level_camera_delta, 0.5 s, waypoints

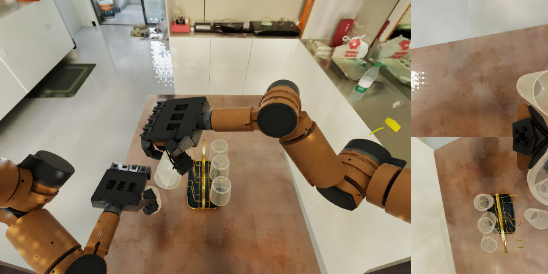R -82 464 326, 18 98 -12, 56 -20 -80, 44, tips -88 -59 160, -117 -138 142, -78 -139 148, -37 -90 42, -19 -109 36. L -213 674 306, 4 99 -9, -58 10 81, 105, tips -93 60 159, -143 172 148, -120 194 146, -37 90 42, -19 109 34. Base. Head 0 49. Camera 799, 1 74 67, 100 -2 0

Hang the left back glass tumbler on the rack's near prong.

R531558515528503465496t499500500i500500500m500500500r500500500l500500500 L500501499500500500501t500501500i500500500m499501500r500500500l500500500 E500499
